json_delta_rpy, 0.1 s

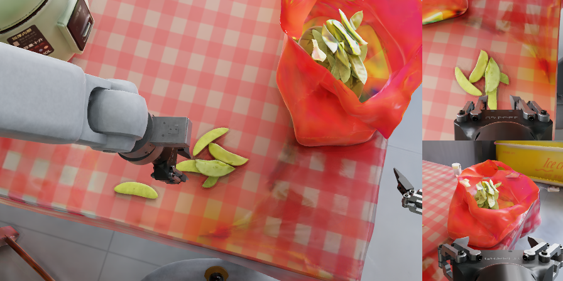R 300 -338 177, 79 22 -58, 26 -96 -1, 102. L 315 58 59, -2 -32 -95, -100 10 -1, 40. Camera 96 14 1021, 27 0 -96, 0 -100 0

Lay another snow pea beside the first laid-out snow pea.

{"left": {"position": {"x": 0.4, "y": -3.2, "z": -0.3}, "rotation": {"roll": -0.2, "pitch": 0.1, "yaw": 0.1}}}
